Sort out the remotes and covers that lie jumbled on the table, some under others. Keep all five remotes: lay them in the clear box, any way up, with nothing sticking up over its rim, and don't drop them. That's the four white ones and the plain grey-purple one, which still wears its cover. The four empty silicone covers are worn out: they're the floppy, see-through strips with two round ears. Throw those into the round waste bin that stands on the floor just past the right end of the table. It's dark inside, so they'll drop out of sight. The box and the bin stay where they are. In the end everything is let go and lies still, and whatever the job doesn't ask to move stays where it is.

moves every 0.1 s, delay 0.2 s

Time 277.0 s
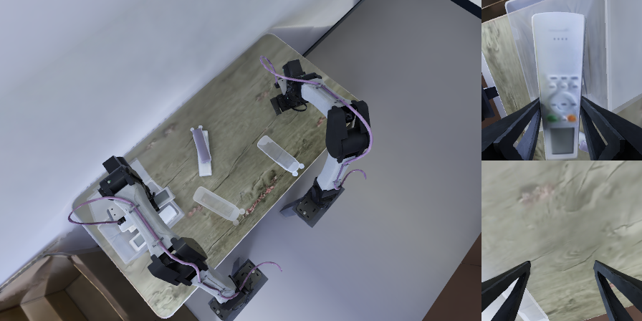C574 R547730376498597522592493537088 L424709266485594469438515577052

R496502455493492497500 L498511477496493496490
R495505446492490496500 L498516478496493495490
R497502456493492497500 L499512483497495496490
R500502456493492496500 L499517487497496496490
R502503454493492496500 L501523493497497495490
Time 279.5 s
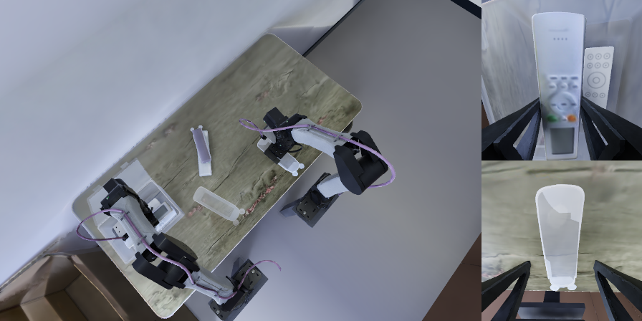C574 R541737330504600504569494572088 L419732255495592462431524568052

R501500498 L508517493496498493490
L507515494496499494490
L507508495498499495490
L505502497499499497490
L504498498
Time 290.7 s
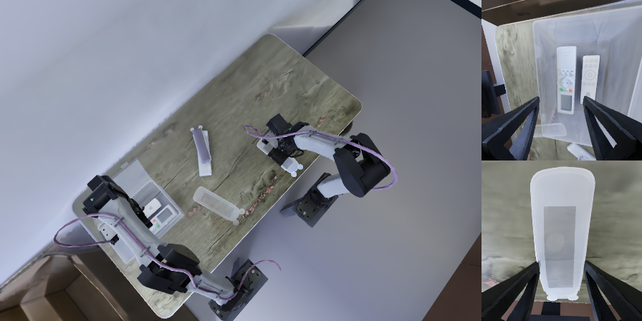C574 R541741328499600508569495572060 L420712254495593463429523567063

R507472493497500497500 L502500498
R508487492497500497500 L503500498
R508499491497500497500 L502500498
R506501494498499498500 L502500498
R503500497 L502500498
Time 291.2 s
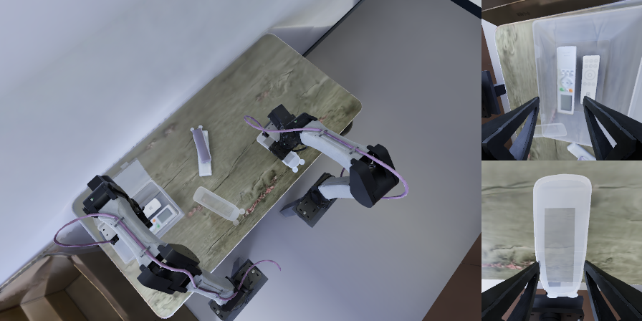C574 R540728329498600509569495572060 L420712254495593463429523567063

R502500498 L503500498
R501500498 L502500498
L502500498
L502500498
R502501499 L503500499
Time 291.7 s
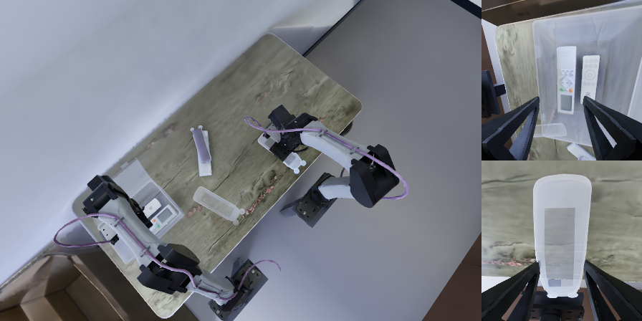C574 R541727328499600507569496572060 L420712254495593463429523567063

R501502499 L503500499
R501502499 L502500498
L502500498
L502500498
L502500498
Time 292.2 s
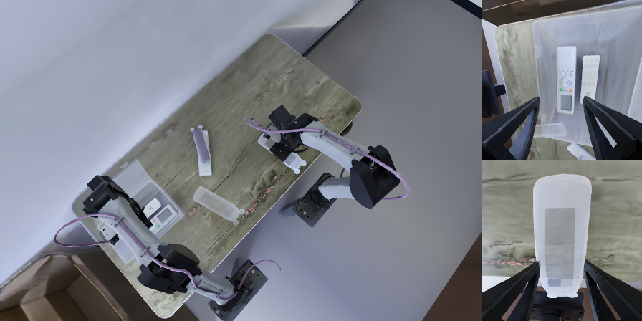C574 R541728328499600507569496573060 L420712254495593463429523567063

L502500498
L502500498
L502500498
L502500498
L502500498
L502500498
L502500498
L502500498
L502500499
L503500499
R500499503500501500500 L502500498
R499497511501503501500 L502500498
R496493523502506502500 L502500498
R495488539504510503500 L502500498
R493483556506514504500 L502500498
R496481569508517505500 L502500498
R502480580510520506500 L502500499
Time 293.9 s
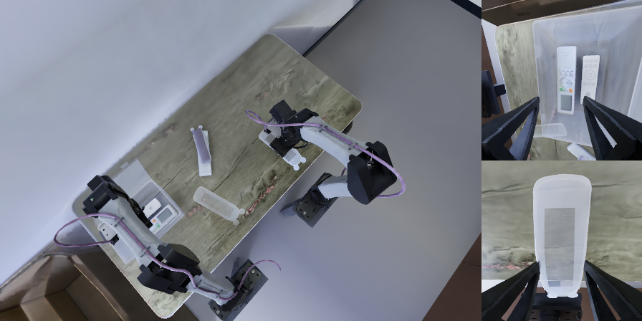C574 R542726334499600508573495568060 L420712254495593463429523567063

R510480590511523506500 L502500498
R521480598512525506500 L502500498
R532480604514526506500 L502500498
R546482606515527506500 L502500499
R560484606516528505500 L502500498
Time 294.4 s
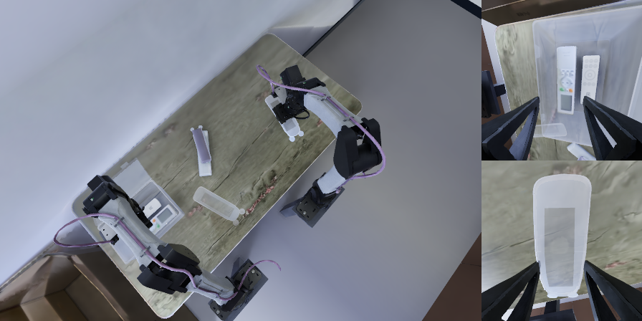C574 R546719367497598521589494545060 L420712254495593463429523567063

R573486603516529504500 L502500498
R586489597516529503500 L502499498
R597491588517529502500 L502499499
R605494577517528502500 L502499499
R611496565517527501500 L502499498
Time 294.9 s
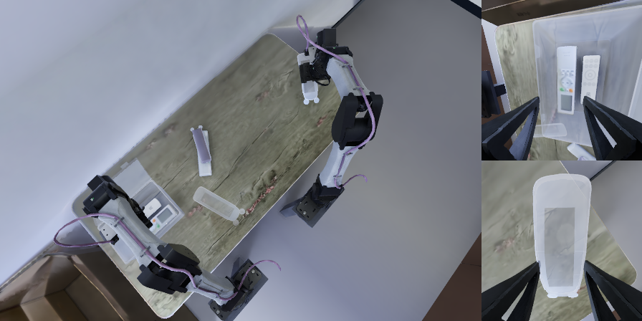C574 R575715407504592538600493507060 L420712254495593463429523567063

R612497553516526500500 L502499498
R610499541516524499500 L502499499
R604499530515522499500 L502499499
R595500521514520498500 L502499498
R584500515513517498500 L502499498
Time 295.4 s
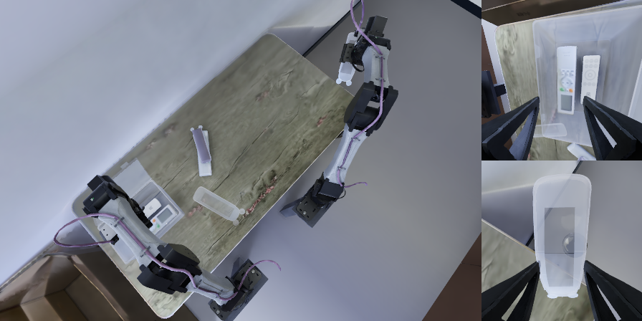C574 R620716427520585549595495470060 L420712254495593463429523567063

R570500510511514498500 L502499498
R554499508510511498500 L502499498
R535498509508507498500 L502499498
R519497509507504499500 L502499498
R510496511506503499500 L502499499
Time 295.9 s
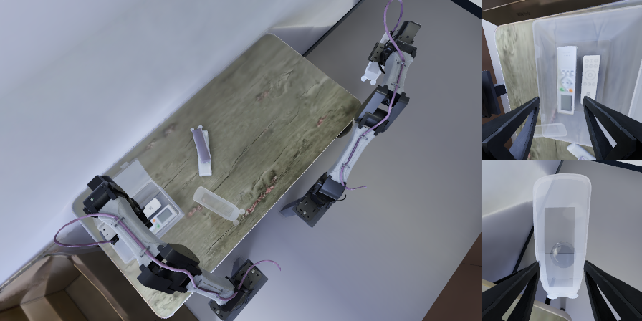C574 R651717428532579552587496451060 L420712254495593463429523567063

R505497511505502499500 L502499498
R505497511505501499500 L502499498
R504498511505501499500 L502499498
R504499510504501499500 L502499499
R503499509504501499500 L502499498
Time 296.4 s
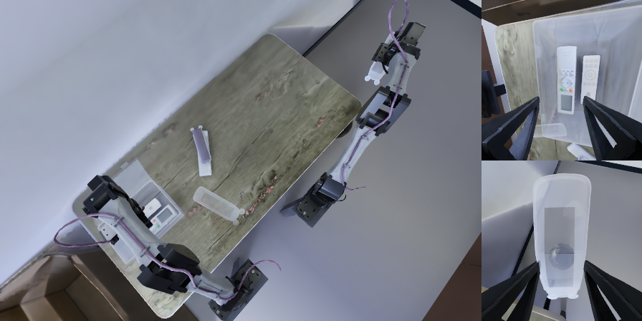C574 R654717428534578552586497449060 L420712254495593463429523567063

R502499506503501499500 L502499498
R501498504 L502499498
R500499502 L502499499
L502499499
L502499498
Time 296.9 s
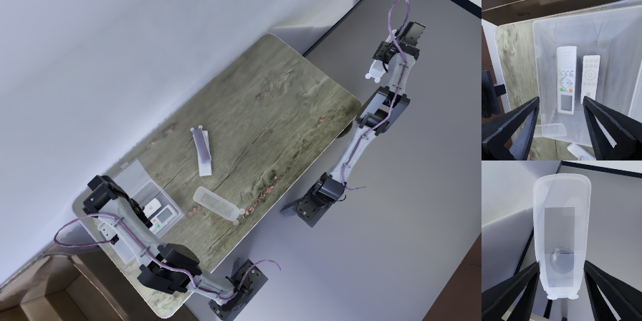C574 R655716430535576555585498448060 L420712254495593463429523567063

R498501499 L502499498
R498502499 L502499498
R499502499 L502499498
R499502499 L502499498
R500502498 L502499498
R500502498 L502499499
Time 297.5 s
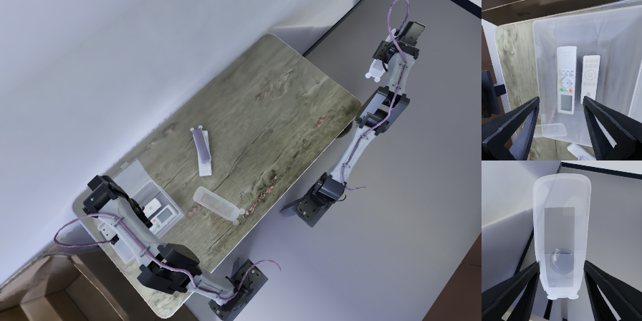C574 R655716431535576555585498448060 L420712254495593463429523567063

R500502498 L502499499
L502499498
L503500497
R500498500 L503501497
R500498500 L503500498
L503500498
L503500498
R500498500 L503500497
R500498500500500500528 L503500497
R500498500500500500528 L503500497
